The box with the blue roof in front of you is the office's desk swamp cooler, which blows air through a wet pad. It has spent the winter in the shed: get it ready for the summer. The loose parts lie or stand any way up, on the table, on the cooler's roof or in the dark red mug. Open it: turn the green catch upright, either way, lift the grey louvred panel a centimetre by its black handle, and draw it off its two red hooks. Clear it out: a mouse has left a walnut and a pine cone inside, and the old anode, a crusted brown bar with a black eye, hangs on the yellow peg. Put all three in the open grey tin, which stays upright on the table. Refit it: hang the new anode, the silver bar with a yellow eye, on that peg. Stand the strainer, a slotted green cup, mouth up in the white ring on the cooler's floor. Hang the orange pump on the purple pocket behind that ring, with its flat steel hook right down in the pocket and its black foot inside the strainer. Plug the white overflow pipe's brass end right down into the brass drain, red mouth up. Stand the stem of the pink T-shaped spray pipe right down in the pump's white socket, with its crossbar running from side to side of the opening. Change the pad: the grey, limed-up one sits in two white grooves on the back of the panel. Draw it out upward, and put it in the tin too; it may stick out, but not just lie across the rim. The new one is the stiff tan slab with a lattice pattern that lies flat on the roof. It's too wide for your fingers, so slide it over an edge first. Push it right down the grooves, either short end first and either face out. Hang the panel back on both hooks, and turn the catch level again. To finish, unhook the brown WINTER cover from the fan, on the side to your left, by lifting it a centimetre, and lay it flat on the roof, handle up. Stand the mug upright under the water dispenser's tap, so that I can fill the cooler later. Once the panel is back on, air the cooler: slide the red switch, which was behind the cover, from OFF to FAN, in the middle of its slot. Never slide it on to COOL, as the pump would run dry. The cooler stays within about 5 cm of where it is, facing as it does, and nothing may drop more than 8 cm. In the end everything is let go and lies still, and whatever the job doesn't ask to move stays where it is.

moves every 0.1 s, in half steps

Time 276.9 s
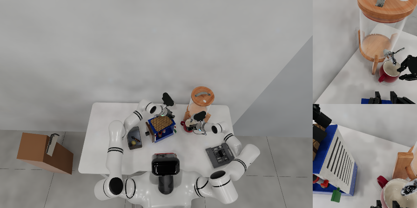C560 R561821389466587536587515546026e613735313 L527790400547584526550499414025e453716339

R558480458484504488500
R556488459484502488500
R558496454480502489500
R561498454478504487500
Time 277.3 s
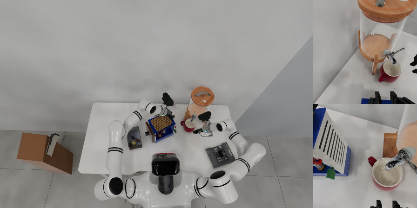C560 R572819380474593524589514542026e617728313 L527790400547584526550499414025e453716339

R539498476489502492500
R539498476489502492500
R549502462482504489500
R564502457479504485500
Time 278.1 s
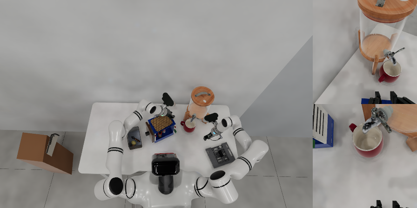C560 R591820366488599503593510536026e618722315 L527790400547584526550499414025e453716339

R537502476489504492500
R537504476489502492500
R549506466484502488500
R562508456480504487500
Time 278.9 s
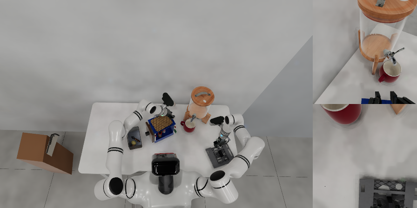C560 R609823353502598483595504531026e615722318 L527790400547584526550499414025e453716339

R536508474486502490500
R518504487493502495500
R511510490498500498500
R511516490498500498500
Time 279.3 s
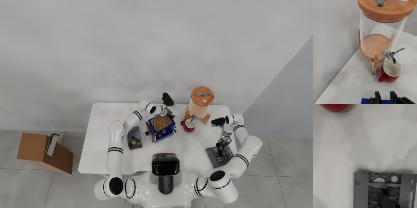C560 R613825350505597478595502530026e614723319 L527790400547584526550499414025e453716339

R512518488495502497500
R509514491
R507512493
R509512493498500498500
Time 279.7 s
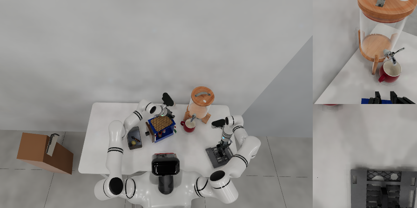C560 R615828349506597476595501530026e613725320 L527790400547584526550499414025e453716339

R511512492
R507510495498500498500
R506508497
R502504498
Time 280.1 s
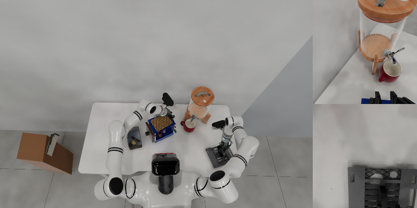C560 R616830347507596474596501530026e612726320 L527790400547584526550499414025e453716339

hold
hold
hold
hold
R503516495500500498506
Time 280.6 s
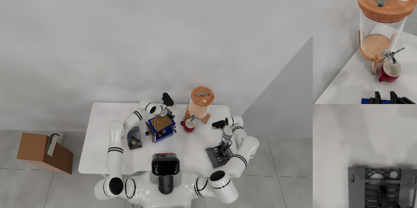C560 R616830347508596475595500530027e612726320 L527790400547584526550499414025e453716339

R503530491500500498506
R500534488
R501526492
R501522494
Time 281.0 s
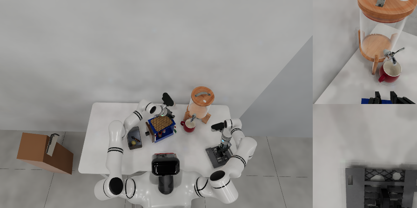C560 R616836346508596475595500530031e611729320 L527790400547584526550499414025e453716339

R501518496
R501516494
R501514496
R501516494
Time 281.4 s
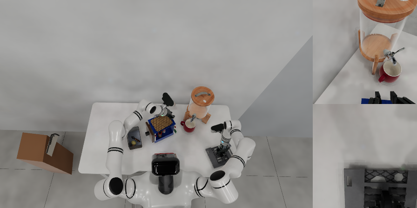C560 R617839345508596475595500530031e610731319 L527790400547584526550499414025e453716339

R501516496
R499510496
hold
hold
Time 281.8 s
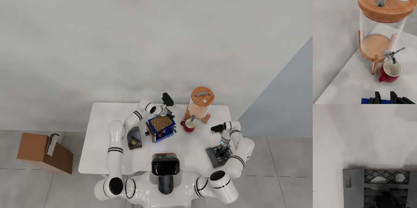C560 R617840345508596475595500530031e609732319 L527790400547584526550499414025e453716339

hold
hold
R500500500500500500469
R500500500500500500469
R500500500500500500482
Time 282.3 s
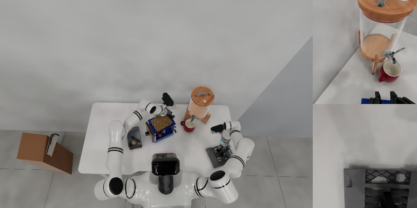C560 R617840344508596474595500530014e609732319 L527790400547584526550499414025e453716339

R500500500500500500488
R500500500500500500487
R500500500500500500487
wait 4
L498514498
L498528498498502500500
L497528494
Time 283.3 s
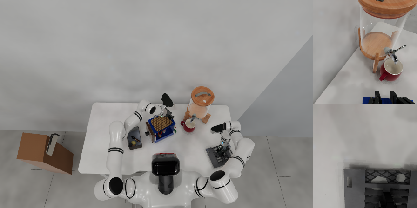C560 R617840344508596474595500530014e609732319 L526793400547585526550499413025e452718339

L501514494
L490504489
L477502483
L463502484
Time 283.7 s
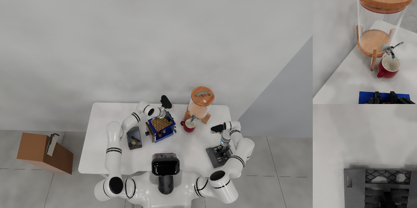C560 R617840344508596474595500530014e609732319 L524794397548584525549498413025e448718338

L457502485
L468504491
L470506491
L473504484
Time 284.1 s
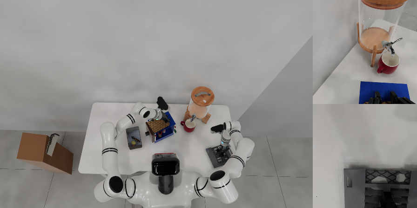C560 R617840344508596474595500530014e609732319 L519794395548584525549498413025e441718337

L471504486
L479504493
L483506495
L483506493
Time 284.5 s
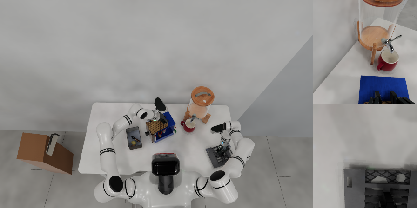C560 R617840344508596474595500530014e609732319 L516794393548584526549498413025e437718337

L480506491
L478506491
L478506491
L480508491
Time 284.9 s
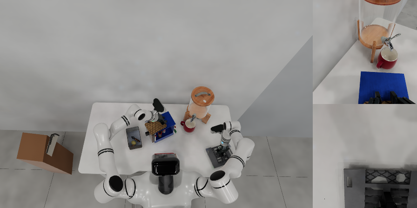C560 R617840344508596474595500530014e609732319 L513793392548584526549498413025e434718336

L487508494
L491508495
L491506497
L491506497
L493506497
L493506497
L493506497
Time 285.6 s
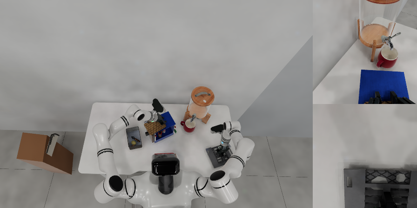C560 R617840344508596474595500530014e609732319 L512794392548584526549498413025e433718336

L495506497
hold
hold
hold
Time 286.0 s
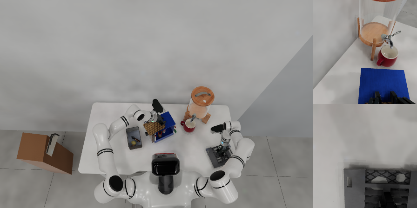C560 R617840344508596474595500530014e610732319 L512794391547584525550498413025e433717335

R494470501500498502490 L496478485494496501500
R488438500501498504490 L493456469488494500500
R468442501504492510490 L489458453482494501500
R445466499506488515490 L485472444478492500500
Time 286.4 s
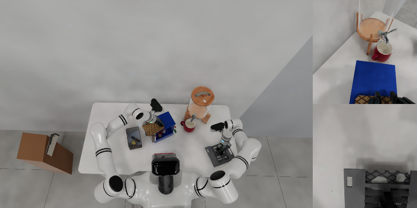C560 R612832345505597477594504533014e615727317 L508790383544588518554490416025e431713335

R433478497507488519490 L480484438478492500500
R433484500507486519490 L485488444480490499500
R431488501507486519490 L485494446478488501500
R429492499507486521490 L490494449478490501500
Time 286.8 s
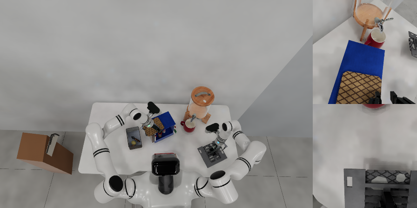C560 R597829344493598481589515543014e618725313 L504789371542591506561477424025e428711334

R431492499509488521490 L493498455480488499500
R429492499511488518490 L497500458480486499500
R429492499509486519490 L498502460480488499500
R429492499509486519490 L498506464480488499500e502516500
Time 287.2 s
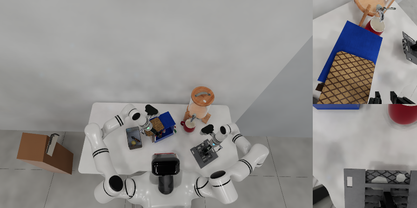C560 R583828344482597487582523553014e620726310 L501791362540591496568467434025e427712334

R427492499511488518490 L499512468478484501500e504520499
R425492498511488518490 L501514469480486501500
R427492499513486518490 L502514473480486499500
R425492500513486518490 L500518476479484497500
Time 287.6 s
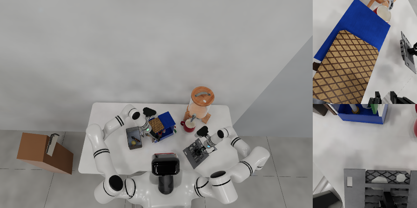C560 R569827344471595493573527562014e620728307 L500794356540591486575459448025e428715334

R427492499513488518490 L500520478480484499500
R427492499513488518490 L501522480480486499500
R425492500513486518490 L499524484479486497500
R425490500515486516490 L497526484479484497500
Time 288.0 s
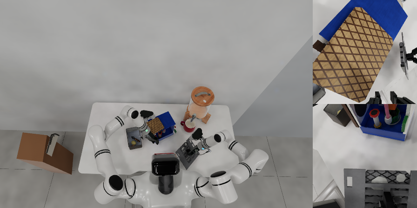C560 R554825344460592498564529571014e620732305 L498800352541588477580453463025e429719334

R425490500515488516490 L498522488479486497500
R425492498515488518490 L500520490481488497500
R427492497515488518490 L501518492486490498500
R427492497515490516490 L505510495492494499500
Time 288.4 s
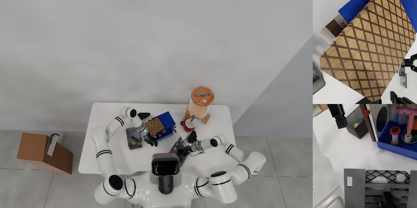C560 R540824344450586505554527580014e618737303 L496805350543585470583450476025e430723333

R423490498517488516490 L508500501
R425490498517488516490 L510496500
R427490497517490516490 L509494503
R431492497516490514490 L509494503
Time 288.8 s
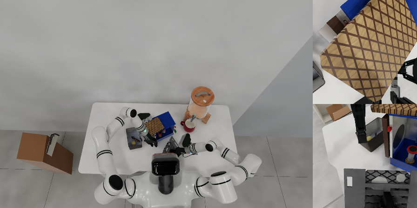C560 R526823343441580510545522586014e615743301 L496805349543585470583450477025e431724333

R439492498514492512490 L509494505
R451492500512494510490e484528488 L507496505
R461492498509494509490e486524488 L505496503
R465492499507496507490
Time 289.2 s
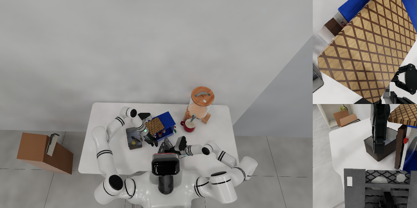C560 R517822343436576513540518590014e612747299 L497805350544585470583449477025e431724333

R472492502505498507490
R476494500505498505490
R482498499503498504490
R482496499505496503490
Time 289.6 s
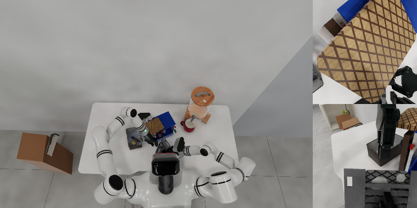C560 R513822343434573515538516591014e611749299 L497804350544585470583449477025e431724333

R482494501505498505490
R482494501505498505490
R488498500
R494498501
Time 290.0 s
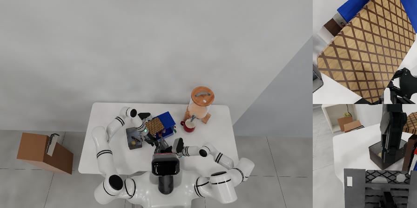C560 R511821343432572515536515592014e610750298 L497804350544585470583449477025e431724333

R496498503
R498498502
R498496502
R496496501
R498496500
hold
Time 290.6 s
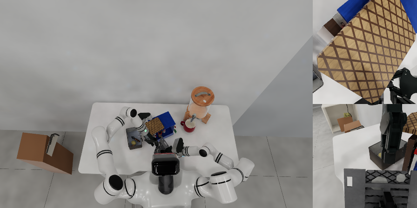C560 R510821343432571515536515592014e610751298 L497804350544585470583449477025e431724333

hold
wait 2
L507516495
L513526492
L512530488500502498500
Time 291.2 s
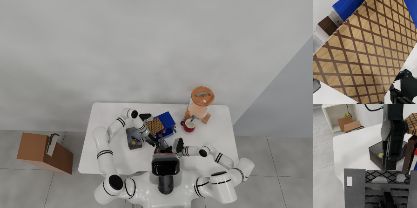C560 R510821343432571516536515592014e610750298 L499807349545585471582448476025e432725333

L511524490
L507522493
L505518493
L503518493
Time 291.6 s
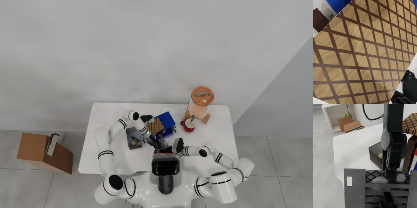C560 R510821343432571516536515592014e610750298 L501810348545584471582448476025e433727333

L503518493
L505518493
L503514493
L499510496
